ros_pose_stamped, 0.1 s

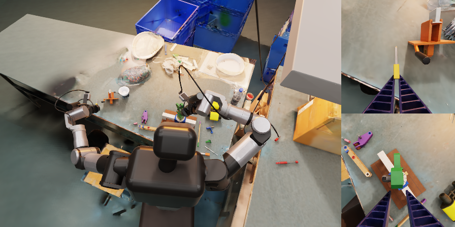R 416 -77 210, 35 36 -86, 71 -70 0, 30. L 483 565 61, 68 3 -73, 8 -100 3, 9. Camera -172 -22 1221, 49 3 -87, 8 -100 1
right_pose: {position: {x: 0.4160, y: -0.0770, z: 0.2104}, orientation: {x: -0.891, y: -0.372, z: -0.240, w: 0.103}}
right_gripper: {position: 0.0302}
left_pose: {position: {x: 0.4828, y: 0.5648, z: 0.0606}, orientation: {x: 0.930, y: 0.041, z: 0.365, w: 0.001}}
left_gripper: {position: 0.0093}

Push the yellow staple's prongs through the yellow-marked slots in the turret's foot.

right_pose: {position: {x: 0.4161, y: -0.0770, z: 0.2103}, orientation: {x: -0.891, y: -0.372, z: -0.241, w: 0.102}}
right_gripper: {position: 0.0315}
left_pose: {position: {x: 0.4527, y: 0.5657, z: 0.0781}, orientation: {x: 0.934, y: 0.040, z: 0.352, w: 0.043}}
left_gripper: {position: 0.0000}
